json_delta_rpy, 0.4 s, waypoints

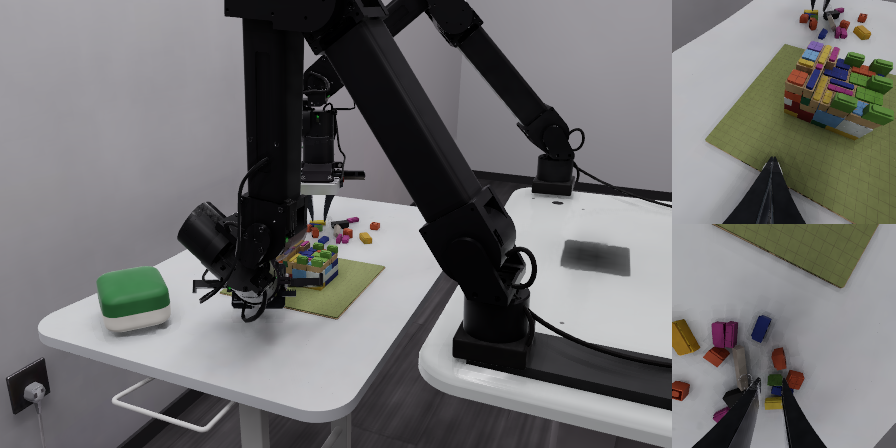R 395 -135 38, -4 9 -99, 92 39 0, 19. L 345 154 16, 33 -75 -57, -91 -41 1, 0. Camera -72 841 409, 38 -86 -34, -91 -40 0

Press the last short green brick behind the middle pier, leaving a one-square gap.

{"right": {"position": {"x": -0.3, "y": 2.6, "z": -3.0}, "rotation": {"roll": -8.9, "pitch": -3.7, "yaw": -1.0}, "grip": 0.23}, "left": {"position": {"x": 0.1, "y": 1.0, "z": 0.1}, "rotation": {"roll": 0.0, "pitch": -0.2, "yaw": 0.1}}}
